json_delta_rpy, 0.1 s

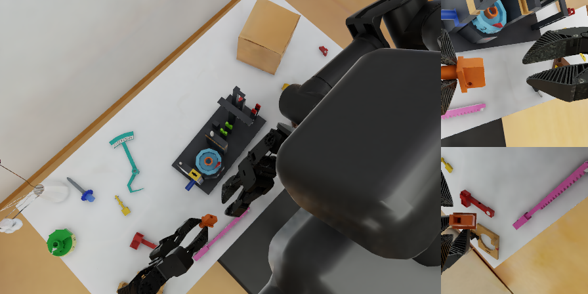R 138 106 227, -1 73 -69, -74 46 49, 32. L 146 185 175, 1 -73 -68, -99 11 -14, 16. Camera 140 119 1049, 14 -14 -98, -70 -71 0

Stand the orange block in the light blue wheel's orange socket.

{"right": {"position": {"x": 0.8, "y": 3.6, "z": -3.6}, "rotation": {"roll": 0.0, "pitch": 1.0, "yaw": 0.4}, "grip": 0.34}, "left": {"grip": 0.00}}
